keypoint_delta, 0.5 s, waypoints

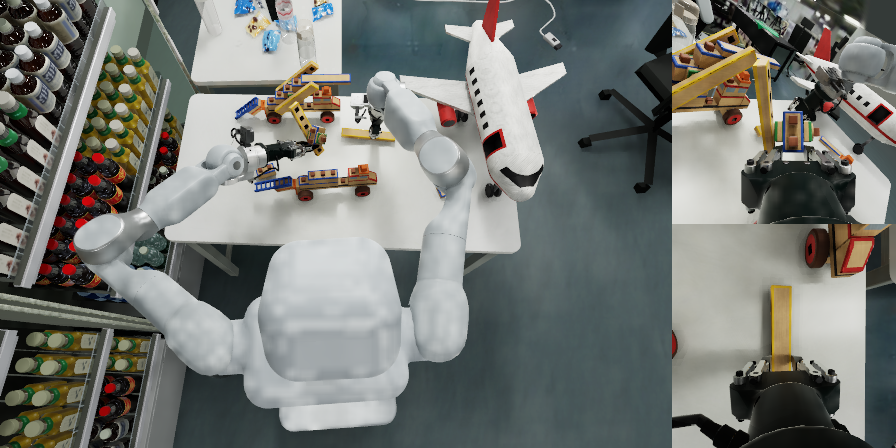R 122 1187 738, -1 99 14, 10 -14 99, 32. L -78 1056 618, 79 43 42, 61 -54 -58, 31. Camera 1216, -1 95 32, 100 1 0

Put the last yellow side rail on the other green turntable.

R482398477443475592438475527 L500500500481517518519483482
